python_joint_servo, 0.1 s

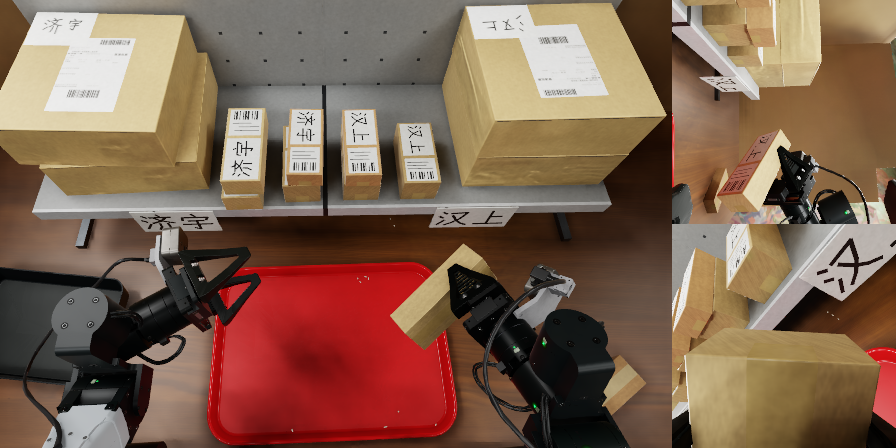R joints 4 31 23 -17 -13 53, 256 -187 209, 86 31 -41, -17 -59 -79, 63. L joints 5 56 14 41 61 -88, 257 116 247, 53 -85 0, -1 -1 100, 93. Camera 51 0 784, 46 -1 -89, 1 -100 1
right.servo_j([0.076, 0.532, 0.400, -0.294, -0.230, 0.930])
right.gripper.move(0.063)
left.servo_j([0.093, 0.978, 0.244, 0.713, 1.072, -1.529])
left.gripper.move(0.093)

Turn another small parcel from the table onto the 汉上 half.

right.servo_j([0.258, 0.713, 0.320, 0.158, -0.327, 1.254])
right.gripper.move(0.022)
left.servo_j([0.111, 1.002, 0.248, 0.725, 1.142, -1.543])
